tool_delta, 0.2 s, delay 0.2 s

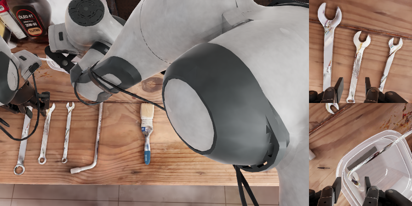R -224 757 402, -27 94 20, -75 -33 57, 41. L -372 792 227, 0 98 -22, 99 3 15, 38. Camera 884, 0 95 31, 100 0 0

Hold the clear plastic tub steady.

R506477510500500500500 L519497463499505473499
